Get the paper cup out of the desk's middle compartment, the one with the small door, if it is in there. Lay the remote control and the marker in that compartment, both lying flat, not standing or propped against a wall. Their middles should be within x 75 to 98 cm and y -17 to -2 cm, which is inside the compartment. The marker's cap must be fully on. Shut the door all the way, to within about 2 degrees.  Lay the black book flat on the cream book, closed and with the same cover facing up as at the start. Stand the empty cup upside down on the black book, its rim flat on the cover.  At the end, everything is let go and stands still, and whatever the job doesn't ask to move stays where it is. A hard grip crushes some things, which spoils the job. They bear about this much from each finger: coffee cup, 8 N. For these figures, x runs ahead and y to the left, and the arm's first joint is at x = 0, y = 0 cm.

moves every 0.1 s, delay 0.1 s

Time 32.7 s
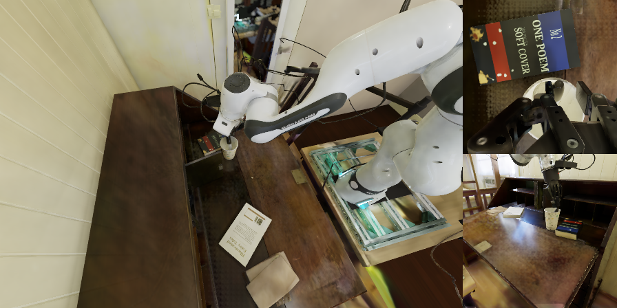C558 R497655372493596526596499530032e604539324

R495512505
R496506504
R496504503500499502490
R496504503500500502490
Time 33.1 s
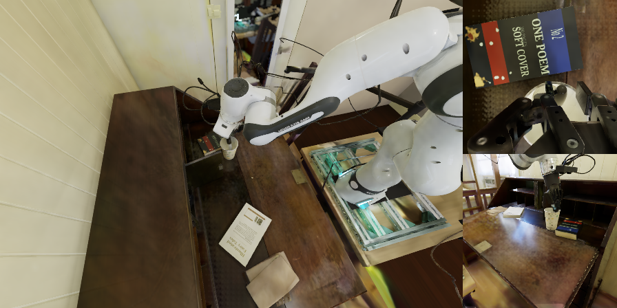C558 R496657372493596526595499530030e603540325

R497504503500500501492
R498505502
R499504501
R499503500
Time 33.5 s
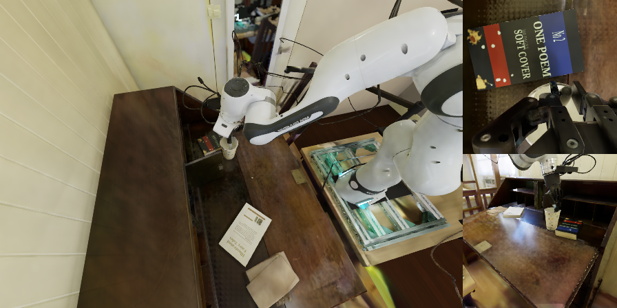C558 R496657373492596526596500530022e602540325

R499503499
R499503499
R499502499
hold
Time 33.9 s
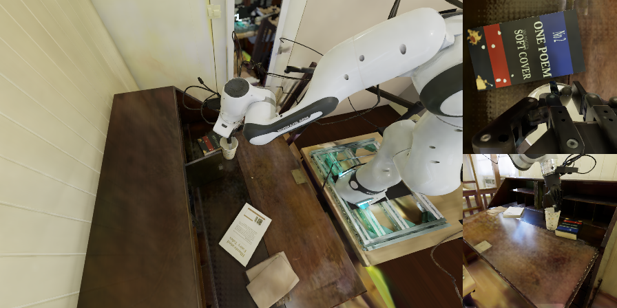C558 R496657373492596526595500530022e602540325

R499501500500500500478
R499500500500500500478
R499500500500500500479
R499500500500500500479
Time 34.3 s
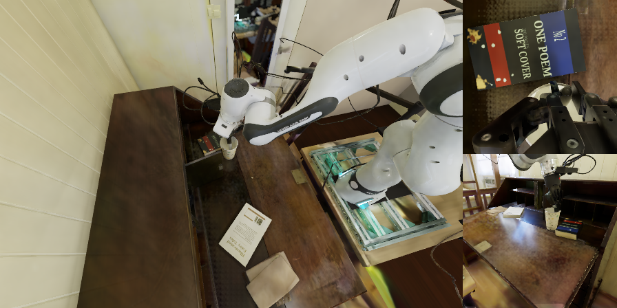C558 R496658373492596526595500530021e602540325

R499498501500500500479
R498495502
R496480506
R493466510
R493446512
R495431512
R498419510
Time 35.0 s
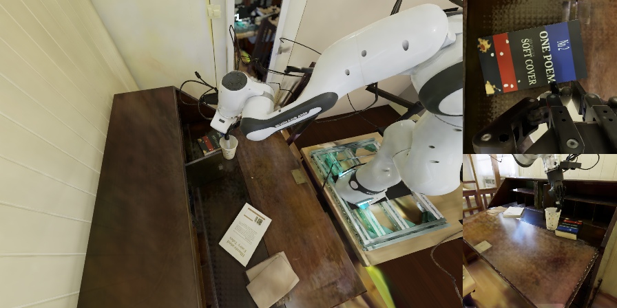C558 R492649376491596526595501530021e603540326

R501413508
R505433504
R508457501
R510479498
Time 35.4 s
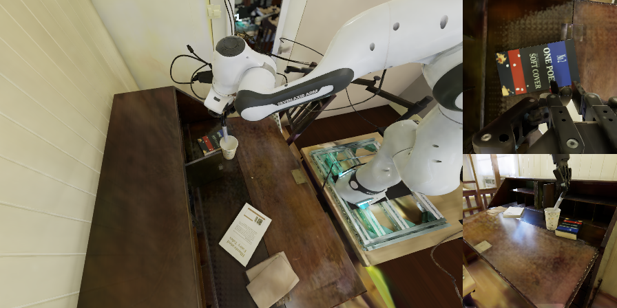C558 R490630379490596527595502530021e607538326

R510491498
R509493498
R507492498
R505492498
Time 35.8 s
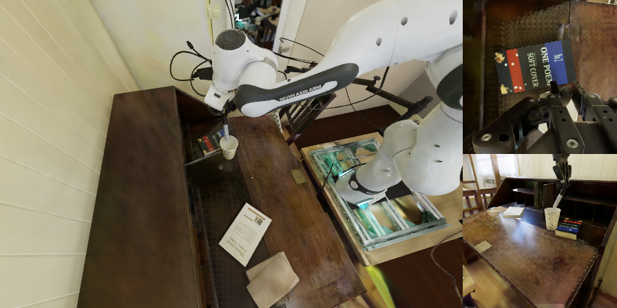C558 R491629379492596526595500530021e608537325

R504492499
R503495499
R501498499
hold
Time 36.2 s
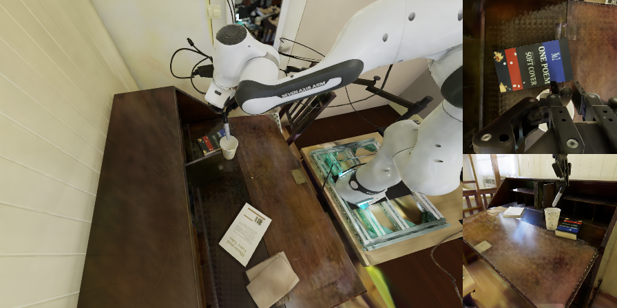C558 R492627378492596526595500530021e609537325

R500503499
R500503499
R501503500
R501503500
R501502501
hold
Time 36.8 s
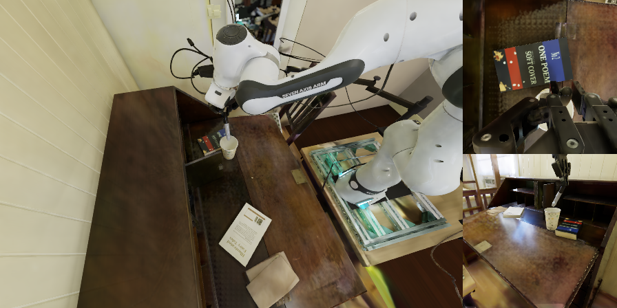C558 R492627378492596526595500530021e609537325

hold
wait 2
R503500491497502501490
R508500481494505502490
R514500469490508504490
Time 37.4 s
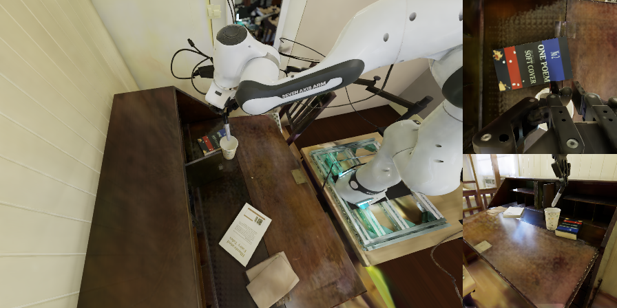C558 R492628377492597523596501529021e610536325

R521498460487511505490
R523496459487512505490
R523498456485514505490
R523500454484516506490
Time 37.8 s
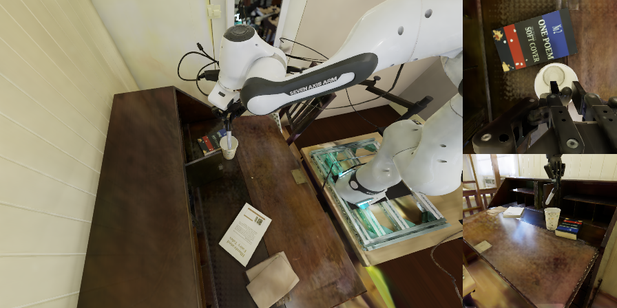C558 R497628366491599511598507518021e614534324

R518501463487513505490
R515504463487515506490
R512507460486517507490
R510511457484520508490
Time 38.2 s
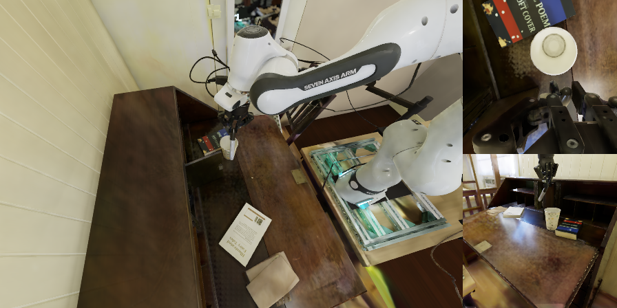C558 R501630354487599497599513502021e620531323

R509514456483521508490
R506515458483522508490
R505515460484522508490
R502516462484522508490
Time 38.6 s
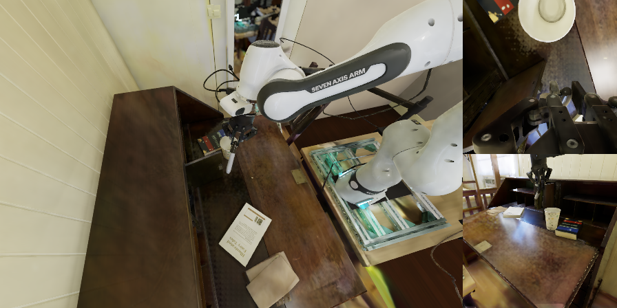C558 R503635341479596481596518480021e624530322

R500517463484523507490
R498517464484523507490
R497517465484523506490
R495518466485523506490
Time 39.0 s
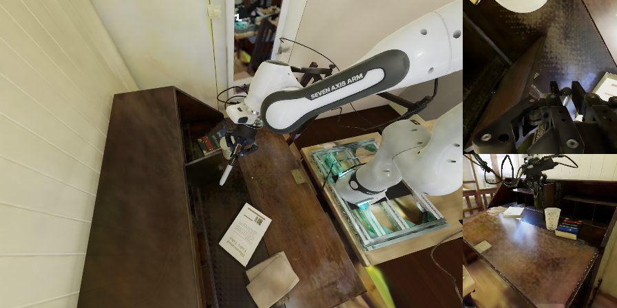C558 R502641329467589470588517456021e625530320

R493518467485523505490
R490519469486523504490
R488521470486523504490
R485522471487523504490
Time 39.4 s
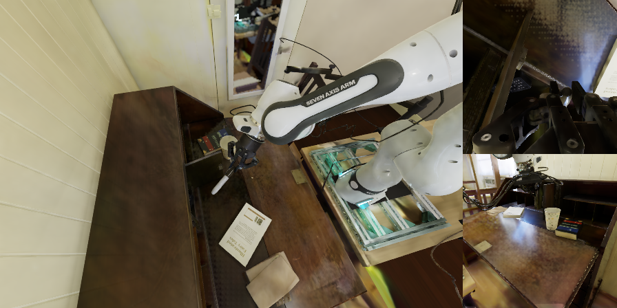C558 R500646318455581463574510433021e624530318

R483523471487523503490
R482523470488523502490
R481521470489523501490
R478517469490523500490
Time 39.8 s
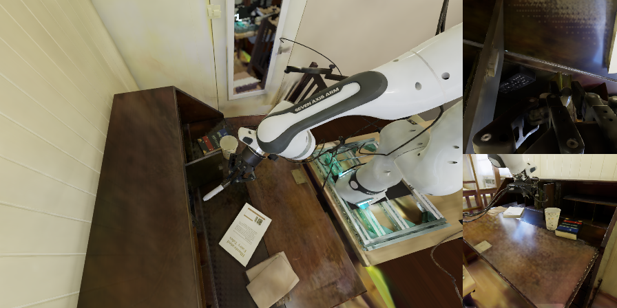C558 R498652308444574463555500416021e619532316

R475514468491524500490
R473510467492525499490
R473508466493525498490
R466513469496521497490
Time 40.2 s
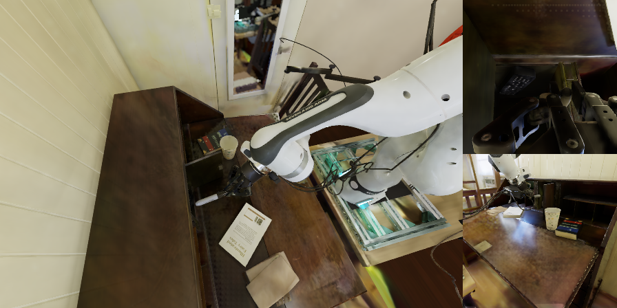C558 R494654297436570470532489406021e613534312

R460519474498517497490
R454529484500511498490
R450537492501506498490
R451539500503504499490
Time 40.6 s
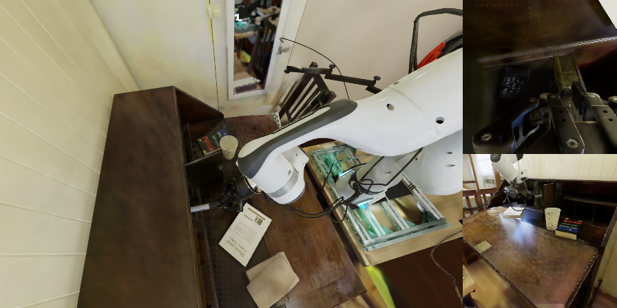C558 R486658288433570474519483403021e604540307

R451540502503503499490
R453539500503502499490
R459532498503501500490
R462529498
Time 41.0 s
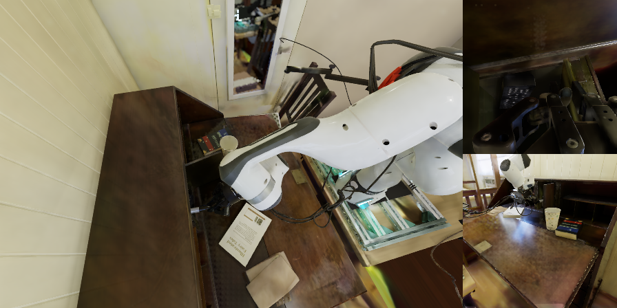C558 R475668288434571476518484403021e593548304

R466525499
R469522499
R474518500
R478516501
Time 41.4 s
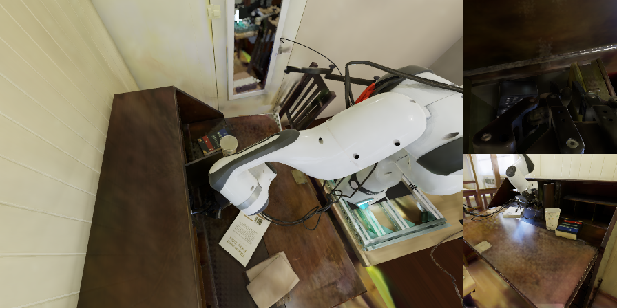C558 R468674287433571476518484403021e587554303

R480514501
R482513502
R483512502
R485512502
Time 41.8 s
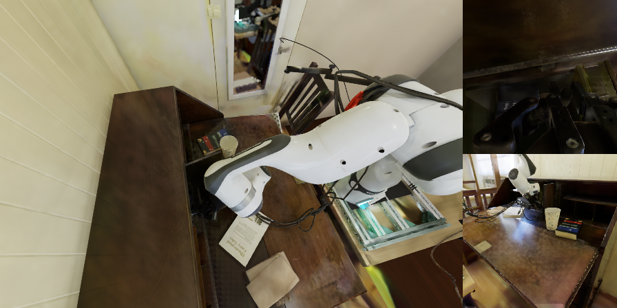C558 R465677286433570476518484403021e584558302

R485512502
R486511503
R488509503
R490507503
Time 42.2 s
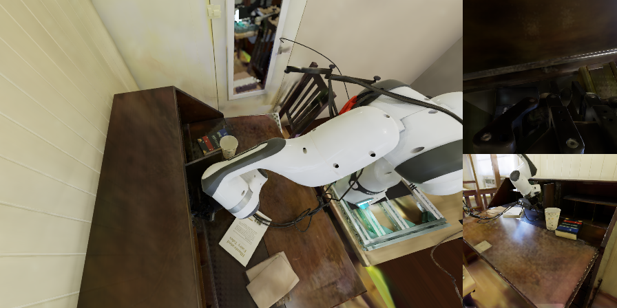C558 R463679286433570476518484403021e582560302

R492506503
R493505503
R494504502
R496504501
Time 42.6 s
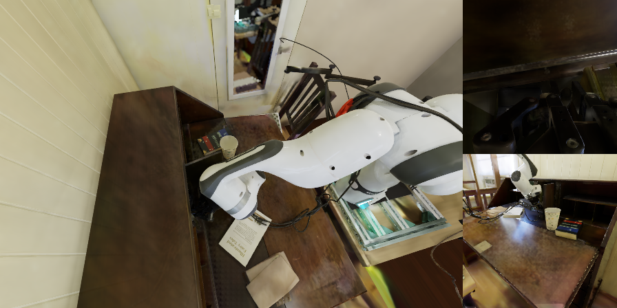C558 R461680287433571478517486403021e581562301

R498502500
hold
hold
hold
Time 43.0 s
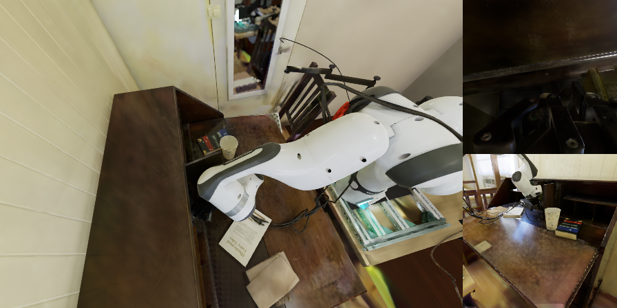C558 R461681286433571478517486402021e581563301

hold
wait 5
R502499500500500500514
R502499500500500500511
R502499499500499500511
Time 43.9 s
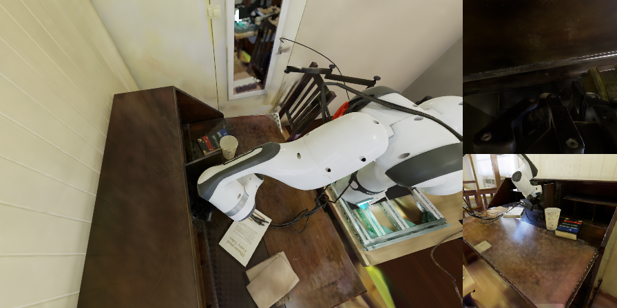C558 R461681287433571478517486402028e580563301

R502499499
R502499499
R502499500
R502499500
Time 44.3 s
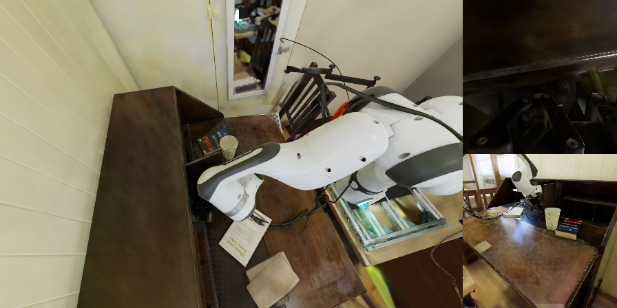C558 R461680286433571478517486402032e581563301

R502499500
R502499500
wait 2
R506494501
R510488502
R522475503
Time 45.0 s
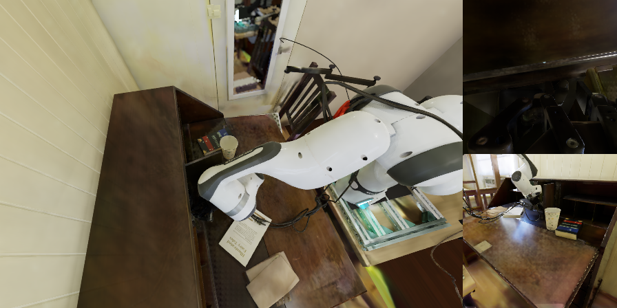C558 R462680287434572478517486402032e582560302

R532463505
R546452507
R557444508
R547456506
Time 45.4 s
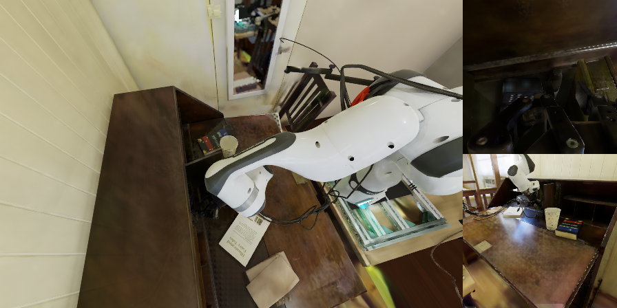C558 R471669289434572478518487402032e589552303

R533471503
R519487501
R509499500
R502504500
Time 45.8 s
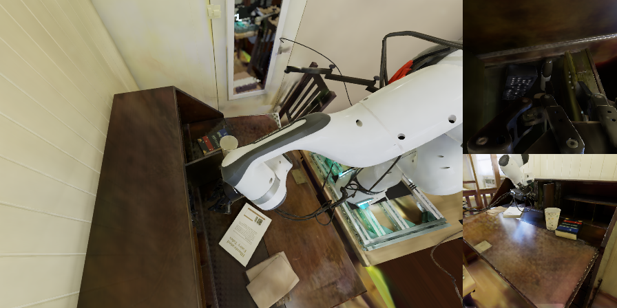C558 R479661290434571478518486403032e598544305

R499504499
R497502499
R496501499
R495501499
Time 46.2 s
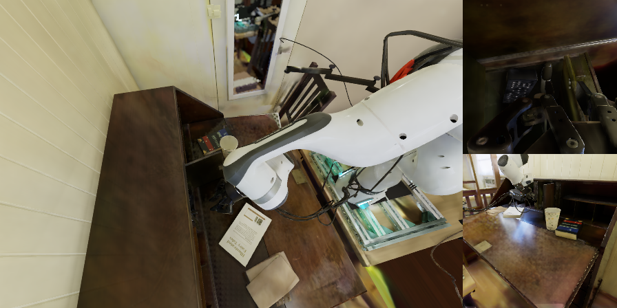C558 R480662290434572478518486403032e599543306

R495501499
R495501499
R495501500
R495501500
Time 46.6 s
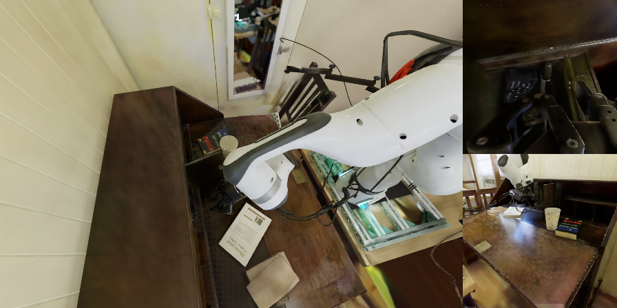C558 R480662290434571478518486403032e598543306

R496501500
R498501500
hold
hold
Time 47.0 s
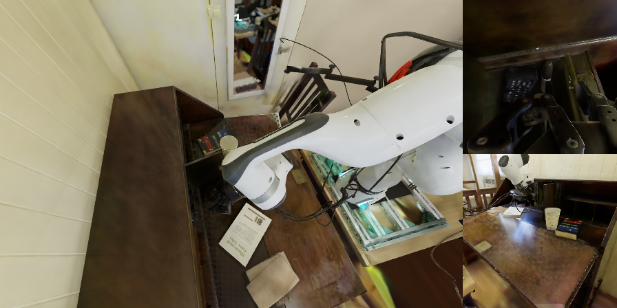C558 R479662290433571478517486403032e598544305

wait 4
R499489503499499502500
R497478506498498505500
R494456513497495509500
R493436521497493512500
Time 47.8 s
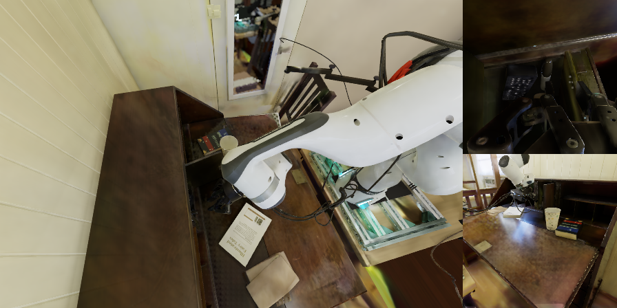C558 R476659290432569476519485403032e599543307

R495424530498492512492
R500421537498493511492
R505426541500493507494
R508433544502493504500
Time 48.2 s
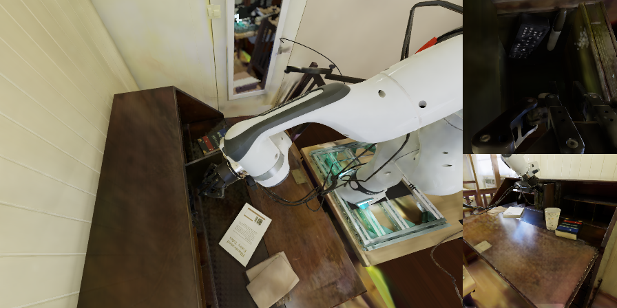C558 R470638301425560472527489404023e607538311

R510443546504494499492
R511452548505494496492
R513465547506495493494
R514475545506496491500
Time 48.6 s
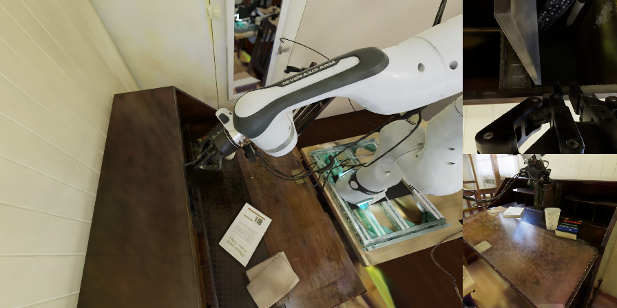C558 R468621317426561471533496406015e614534316

R515485535505497491500
R517498534506496488491
R519507535508495486491
R517509529507496487493
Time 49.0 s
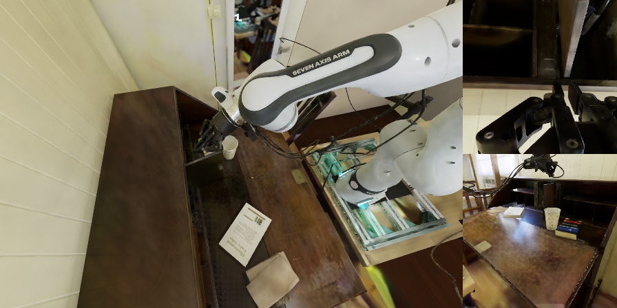C558 R471619329434571474537500407006e617532318

R518518524506496487500
R518527518505495486500
R518533514505495485500
R520539505505496486494
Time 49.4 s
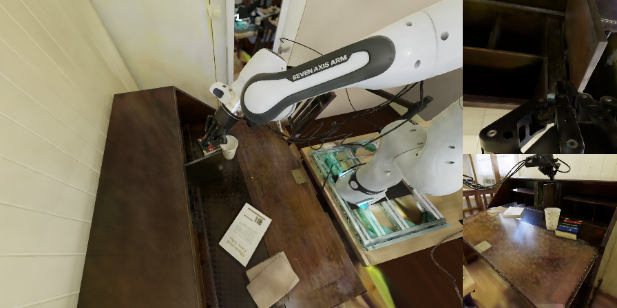C558 R476625336445580476542502409006e616533320

R522540495504497487494
R519532491503498490495
R521521478501503493500
R523510467500507496500
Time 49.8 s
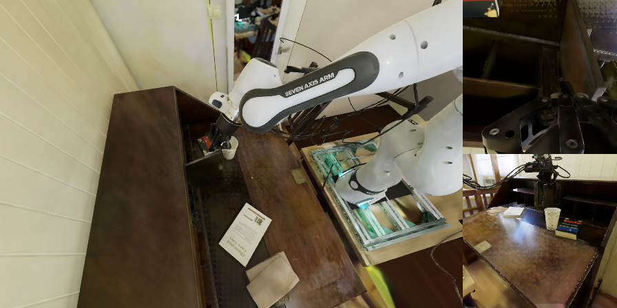C558 R481636335454586477545500410000e614534320

R523503464500509498500
R525498458501511500500
R526495455501512501500
R524494459501511501500
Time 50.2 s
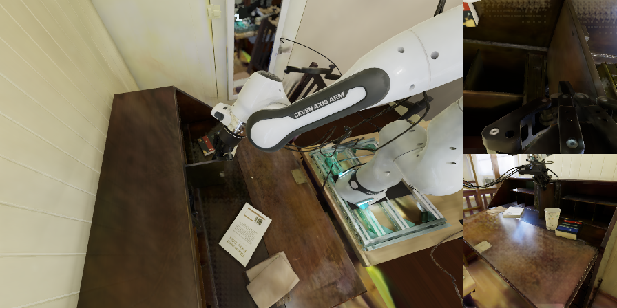C558 R484637324454587481536499407000e617533317

R519494457500511503500
R514495457499511505500
R511496462499509506500
R503500460499508507500
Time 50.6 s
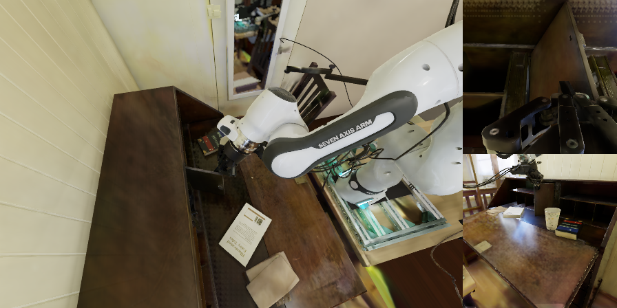C558 R486637311450585485527499404000e620531315

R497502460499507508500
R494503465499506508500
R485507465499506508500
R478511466499506508500
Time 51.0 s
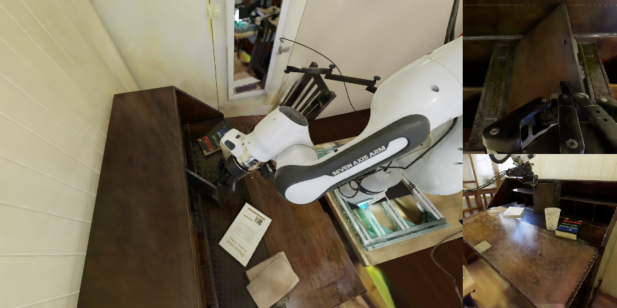C558 R484637299443581486522499403000e619532312

R475511470499505508500
R469511471499504508500
R467509474499504508500
R467507477499504507500
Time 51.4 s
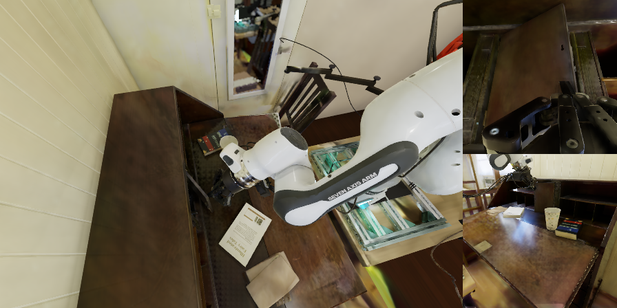C558 R478641291438577488519500402000e612535309

R474505483499504506500
R477502486499503505500
R479500489499503504500
R480498491499503504500
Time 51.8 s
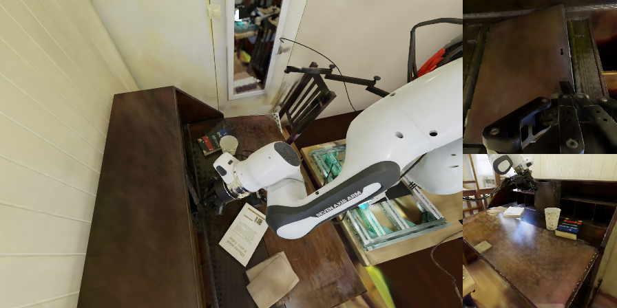C558 R473643287435575489517500401000e607538305

R483497492499503503500
R485498492499502503500
R486498493499502503500
R486498493499502503500
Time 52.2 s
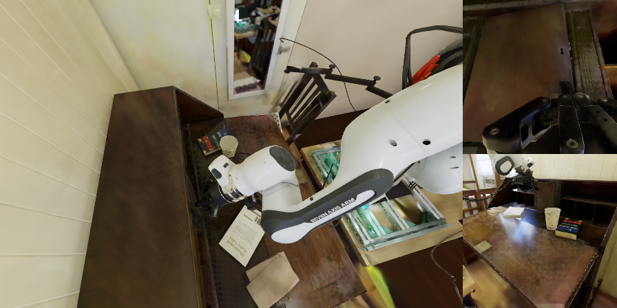C558 R469642285434574490516500401000e604540303

R486498493499502503500
R486499492499502503500
R488499493499502503500
R491499495499502502500
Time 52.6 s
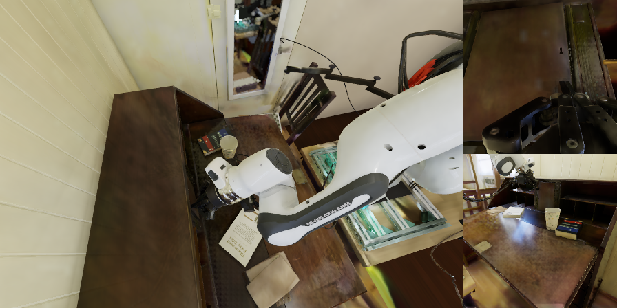C558 R467643284433574490516500401000e603541302

R493498497499502502500
R495498497
R496498497
R496498497
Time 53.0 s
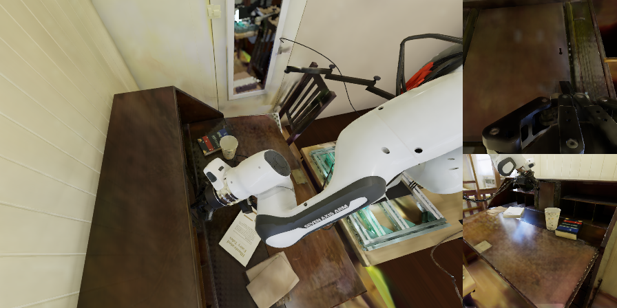C558 R466643283433573490515500401000e602542301

R497498498
R497498498
R497498498
R497498498
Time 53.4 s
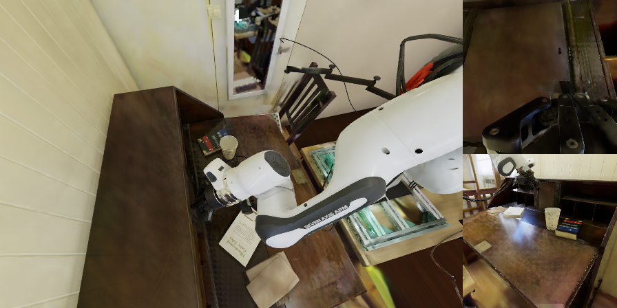C558 R466643283433573490514499401000e602542301

R497498498
R497498498
R497498498
R497498498
R497498498
R497498498
R506496500
R515494502
R520494516501499498500
R526495530501497493500
R521497542501494489514
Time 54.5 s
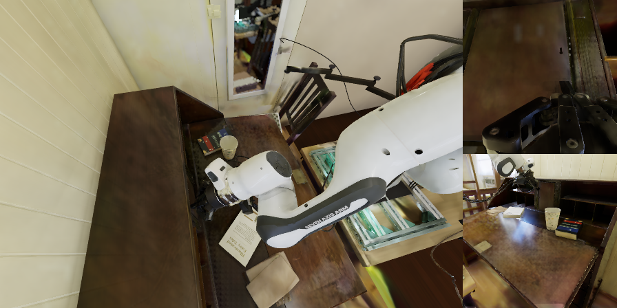C558 R467643286432573491513500401000e603541303

R516500549501492486513
R510501550501490486511
R507499533500492489500
R503502528500491491508
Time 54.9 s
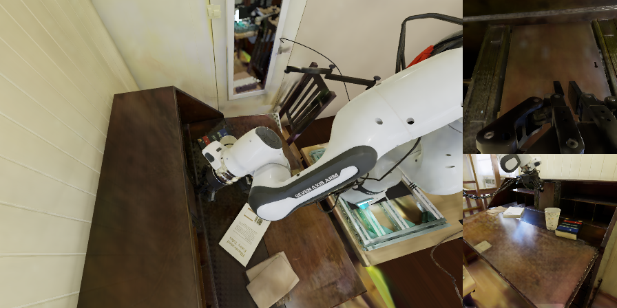C558 R468644302442581490517501402014e604539309

R501505525499490491508
R499509531498489491506
R498507525498492493500
R495510528498492494508
